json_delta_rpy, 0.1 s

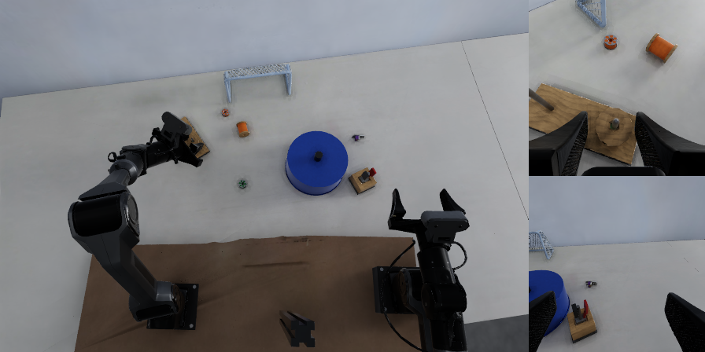R 187 -312 212, 96 -7 -27, -8 -100 -1, 100. L 432 230 52, 51 -45 -73, -66 -75 1, 46. Camera -11 44 991, 33 -1 -95, -7 -100 -1

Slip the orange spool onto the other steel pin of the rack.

{"left": {"position": {"x": -1.4, "y": -1.4, "z": 2.6}, "rotation": {"roll": -0.2, "pitch": 0.0, "yaw": -0.3}, "grip": 0.47}}
